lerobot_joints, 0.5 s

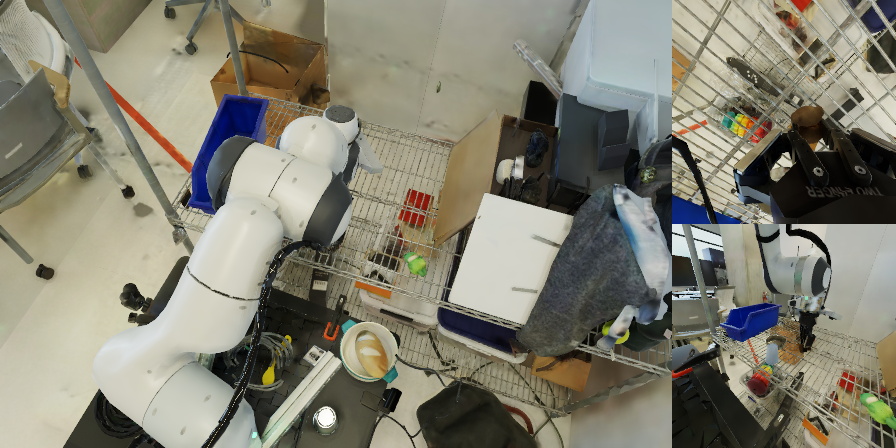R joints -9 53 12 -96 -17 146 -126, 659 25 -24, 0 0 -100, -68 -73 0, 37. Camera -24 -260 1096, 47 20 -86, 40 -92 0
{"j1.pos": -9.2, "j2.pos": 52.5, "j3.pos": 12.0, "j4.pos": -95.6, "j5.pos": -16.8, "j6.pos": 145.9, "j7.pos": -125.5, "grip.pos": 42}

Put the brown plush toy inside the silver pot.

{"j1.pos": -10.2, "j2.pos": 46.7, "j3.pos": 13.2, "j4.pos": -98.6, "j5.pos": -15.8, "j6.pos": 142.5, "j7.pos": -126.1, "grip.pos": 0}
